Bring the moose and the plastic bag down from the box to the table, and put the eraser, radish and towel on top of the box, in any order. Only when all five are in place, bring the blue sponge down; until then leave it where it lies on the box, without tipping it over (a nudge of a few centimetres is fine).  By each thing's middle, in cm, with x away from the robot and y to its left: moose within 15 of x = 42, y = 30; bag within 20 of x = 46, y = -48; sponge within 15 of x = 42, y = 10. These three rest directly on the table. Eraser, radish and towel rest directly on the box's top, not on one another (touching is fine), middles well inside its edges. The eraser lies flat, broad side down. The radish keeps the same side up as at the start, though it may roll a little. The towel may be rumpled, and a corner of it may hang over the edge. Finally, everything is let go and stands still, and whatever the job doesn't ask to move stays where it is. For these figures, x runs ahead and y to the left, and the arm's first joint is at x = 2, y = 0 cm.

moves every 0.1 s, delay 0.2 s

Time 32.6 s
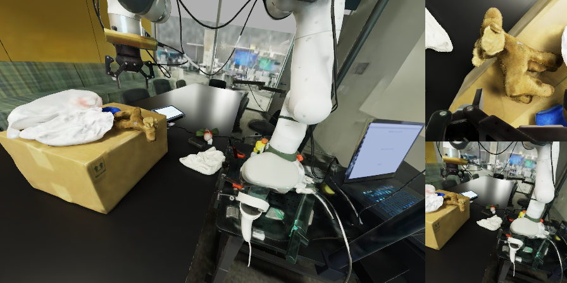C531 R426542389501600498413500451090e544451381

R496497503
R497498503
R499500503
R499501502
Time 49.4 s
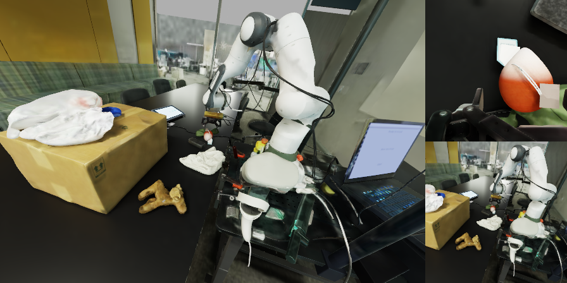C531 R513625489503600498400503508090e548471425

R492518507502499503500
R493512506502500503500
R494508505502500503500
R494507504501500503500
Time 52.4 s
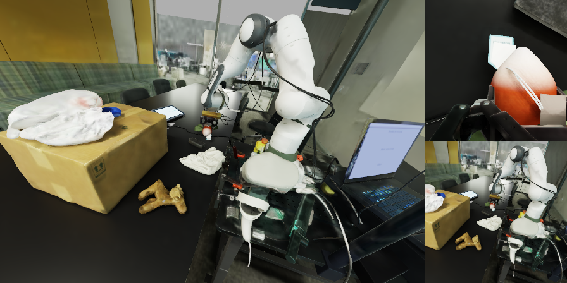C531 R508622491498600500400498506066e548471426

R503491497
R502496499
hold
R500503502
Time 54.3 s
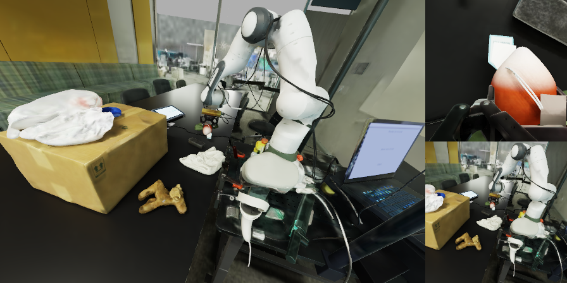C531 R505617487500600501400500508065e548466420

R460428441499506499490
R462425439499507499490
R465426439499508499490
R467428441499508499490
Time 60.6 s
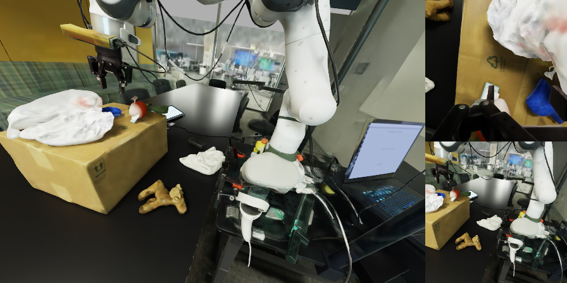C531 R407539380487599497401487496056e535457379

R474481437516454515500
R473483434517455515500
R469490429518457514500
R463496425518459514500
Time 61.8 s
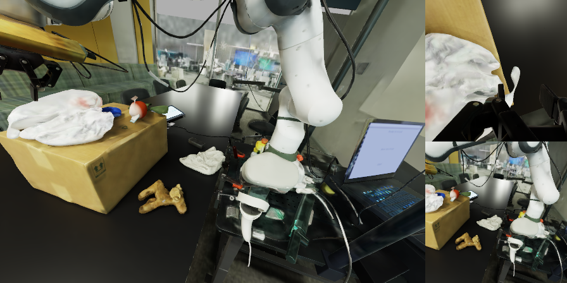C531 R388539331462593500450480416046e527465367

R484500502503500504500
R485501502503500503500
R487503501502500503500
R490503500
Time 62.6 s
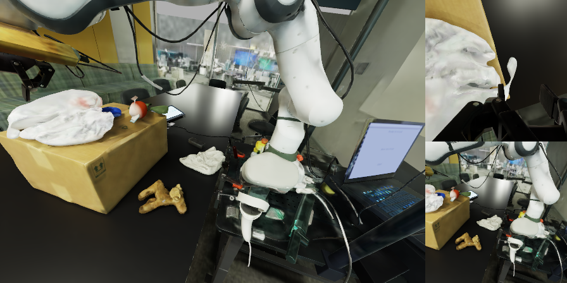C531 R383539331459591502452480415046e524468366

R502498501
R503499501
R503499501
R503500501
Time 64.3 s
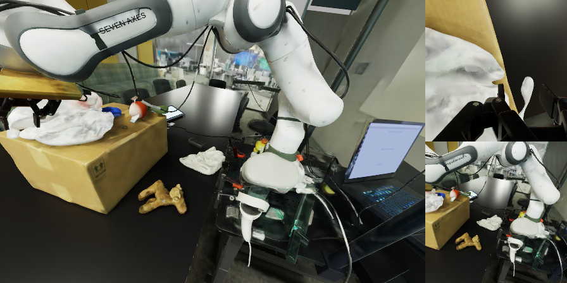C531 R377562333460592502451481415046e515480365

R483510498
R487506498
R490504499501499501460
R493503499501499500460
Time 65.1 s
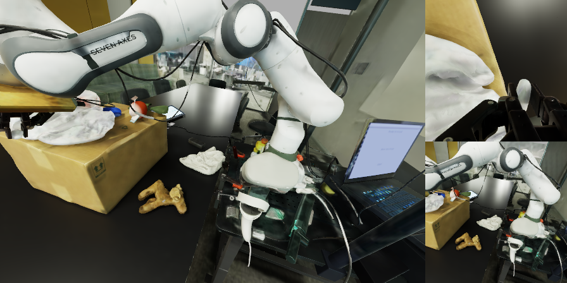C531 R372566331458591502451479415016e512488364

R499502501500500499487
R501501501500500499488
R502501501500500499488
R502501500
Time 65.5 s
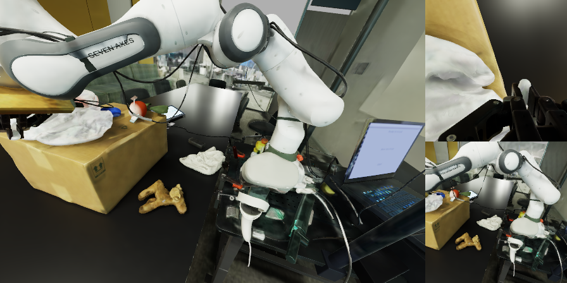C531 R371567332458591502452480415013e511490363

R502500500
R502500500
hold
R502495499
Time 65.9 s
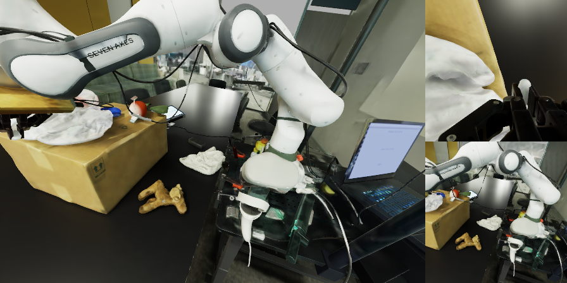C531 R371567332459591502452480415012e511490363

R502490499
R502474499
R502459499
R502446498
R504439497
R505449496
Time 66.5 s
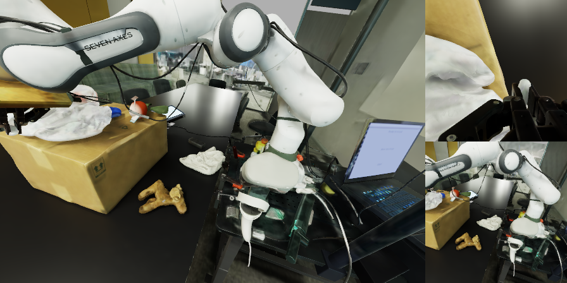C531 R370562332459591503451481415012e511489363

R505462496
R505479496
R504491496
R504496496
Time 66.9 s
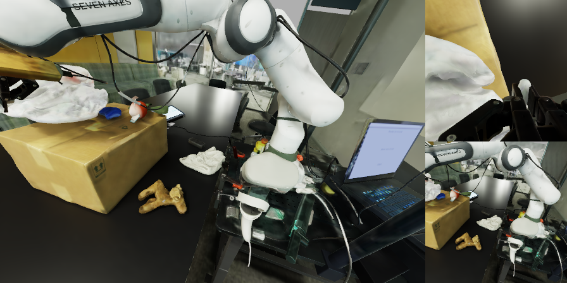C531 R370547333458591504451481415012e513485363

R504497496
R503497496
R503497496
R503497498
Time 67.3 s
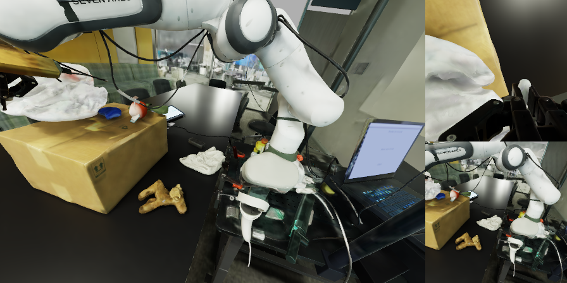C531 R371547332459591504451481415012e513485363

R502497500
R502498501
R502499502
R502500502
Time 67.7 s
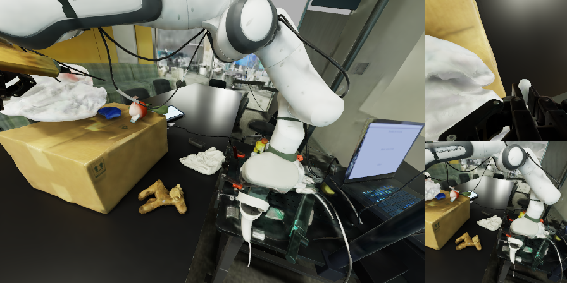C531 R371546331459591502451480415012e513485362

R502501502
R502501501
R502501500
hold
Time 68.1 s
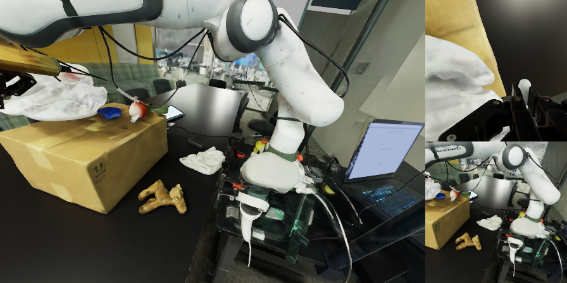C531 R371546332459591502451480415012e513485363

hold
hold
hold
R502496506
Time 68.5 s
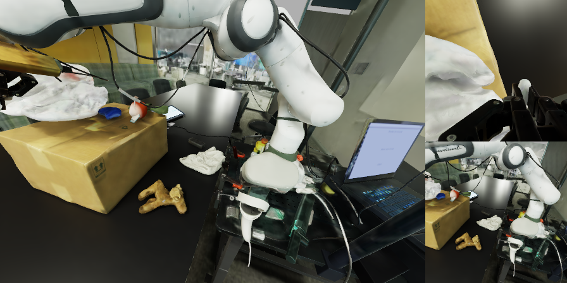C531 R372546332459591502451480415012e514484363

R505492511
R514480527500502500490
R523470540499503500490
R534462556499504500490
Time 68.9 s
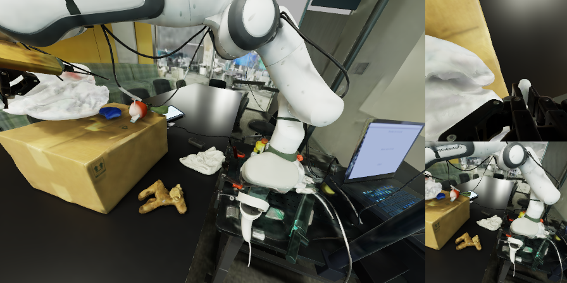C531 R373545334460592503451481415012e516480365

R543457566499505500490
R551461573499506499490
R556465575499506499490
R558474575498507499490
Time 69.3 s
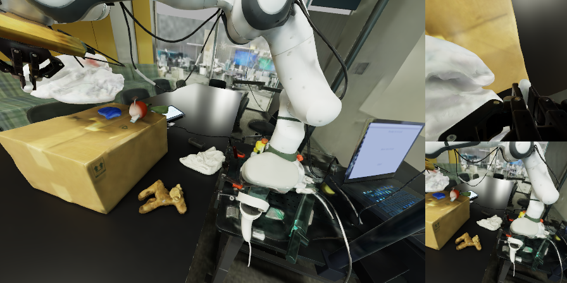C531 R381533353462592504445481418012e525468372

R558481574498508500490
R558489574499509500490
R557494575499510500490
R555501575499510501490
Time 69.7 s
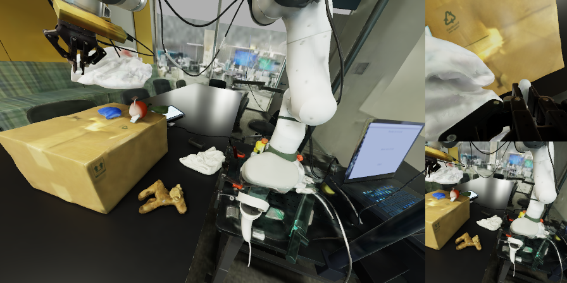C531 R398526377466594505438482424012e539454378

R553505576499511501490
R551512575500511502490
R549517574500512502490
R547523571500512502490
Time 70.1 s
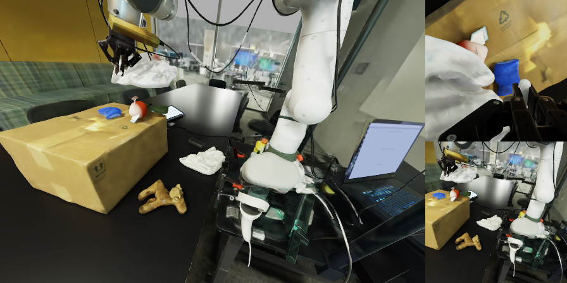C531 R414528398470595507430483431012e551447380

R544526570500512502490
R541531569500512502490
R539534568500512502490
R536538567501511502490
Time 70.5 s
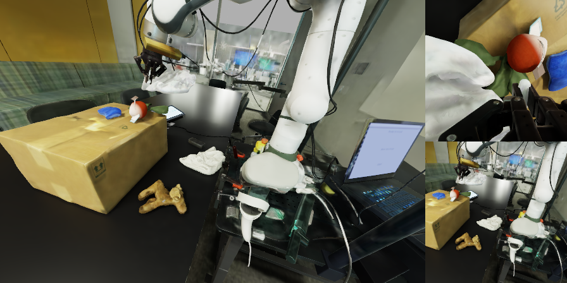C531 R433538424474596511419485443012e559444382

R534541566501511502490
R531544565501511503490
R527548565502511503490
R524554565502511502490
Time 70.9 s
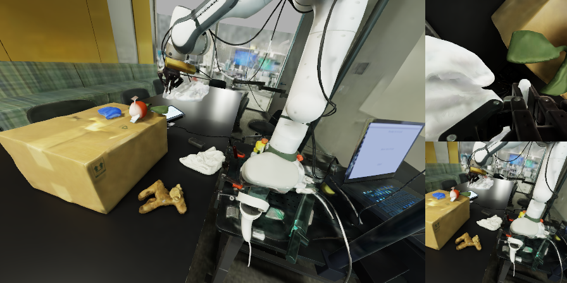C531 R449552443478597513412486455012e560444386

R522558565502511502490
R519561565502510502490
R518563566503509502490
R516565566503508502490
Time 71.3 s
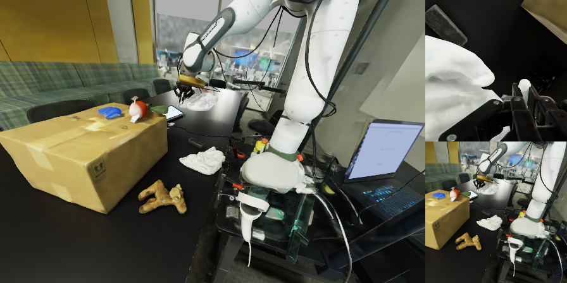C531 R463569461481597516407487467012e556447393

R515568565503508502490
R513571565503507502490
R511572566504507502490
R508575566504506502490
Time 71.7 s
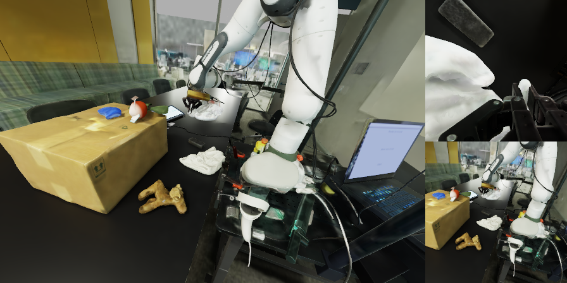C531 R475589476483597517403487477012e550455404

R507578566504505502490
R502574560504503502490
R497570554504501503490
R489558542503500503490
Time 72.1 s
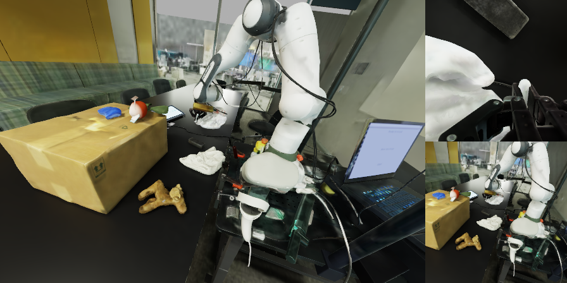C531 R484607489486597519402489484012e544465416

R483547532503499503490
R479534524503498503490
R477525518504498504490
R477516515503498504490
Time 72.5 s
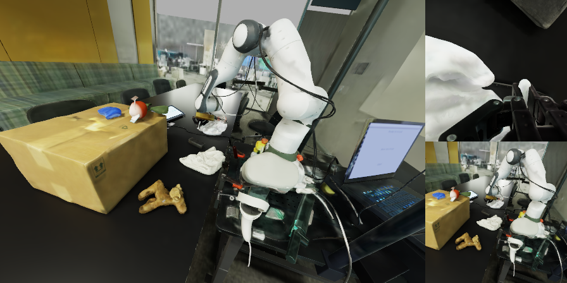C531 R488625498487597520402489486012e541478426

R480511513503498503490
R482508513503498503534
R483506512503498503534
R483506511503498502533
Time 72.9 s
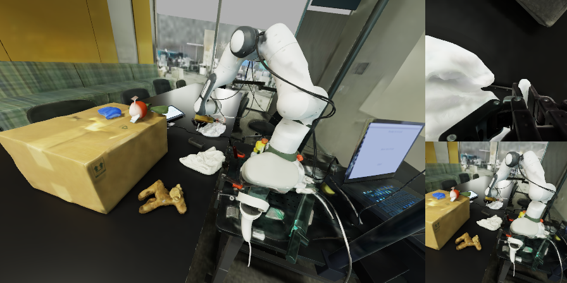C531 R487627499486597520402488486013e540482428

R483505512503498502522
R485505511502498502513
R488503509
R493501506
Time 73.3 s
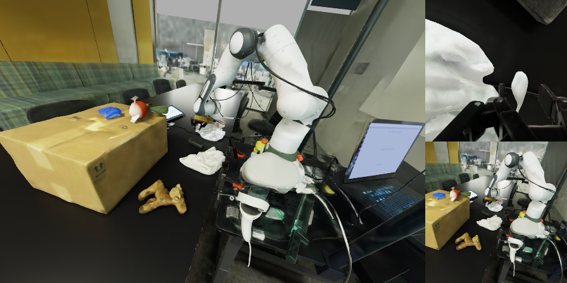C531 R485628500485597521402488485044e540483428

R497499503
R500498501
R501498499
R502498498
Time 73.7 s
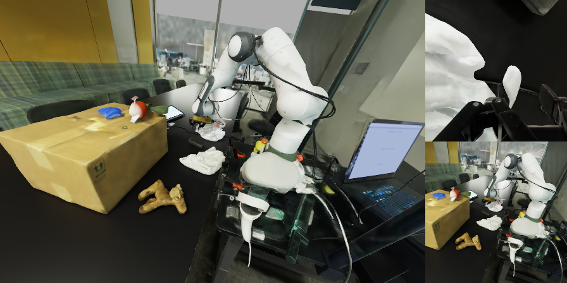C531 R482629502483596522402487484046e539486429

R502498498
R502498498
R502498498
R502498498
R502498498
R502498497
R502498497
R502498497
R502498498
R501498498
R501499499
hold
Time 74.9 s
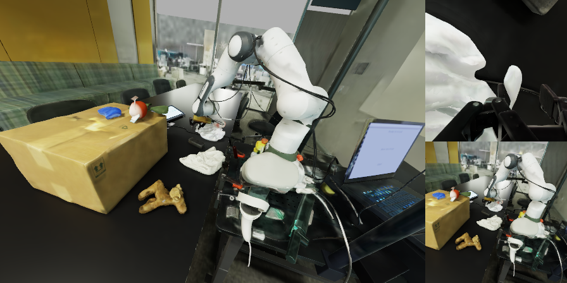C531 R482629502483596522402487484046e539485429

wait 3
R501494499
R502488497
R506472490500499500500
R510459482500497499500
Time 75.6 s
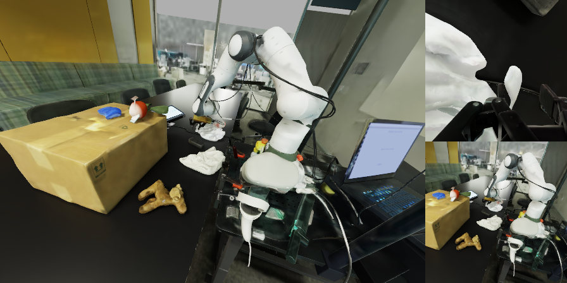C531 R483628502483596522402487484046e540483428

R515452467499484495540
R520449454499472491540
R523457446498462489540
R526464445498458488533
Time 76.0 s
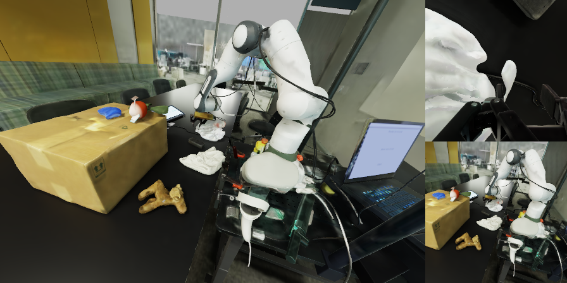C531 R484617496483596521405489472058e544475425

R527477444497456488523
R527487445498455488513
R523504448498460490500
R520517452498465492500
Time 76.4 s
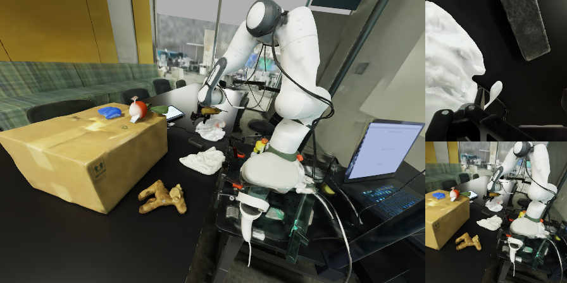C531 R489610481486598513421496439089e551464420

R513522467499477495500
R507523482500487497500
R501515496501494500500
R496510504502497501500
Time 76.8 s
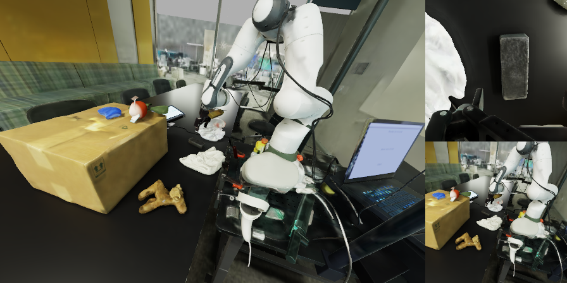C531 R495613466491599505444499417090e554461418

R494507508
R494505509
R494504509
R494504509
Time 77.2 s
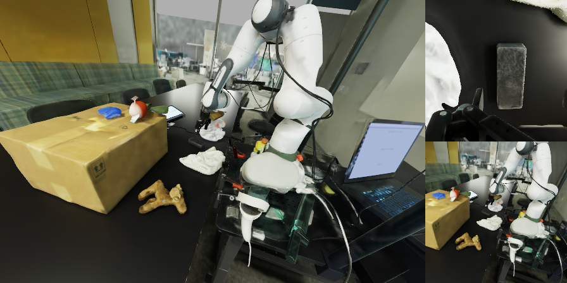C531 R496615464491600504447499415090e554461419

R495505508
R496504508
R497503506
R498502504
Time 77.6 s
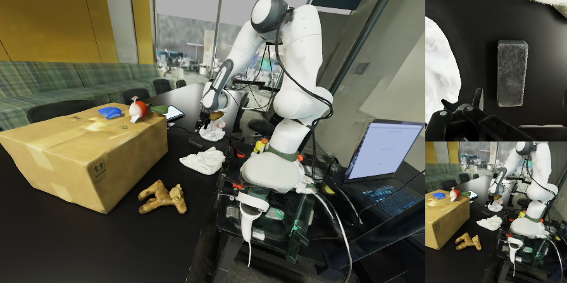C531 R496616465490599506449500414090e553462419

R498500501
hold
hold
R500499498
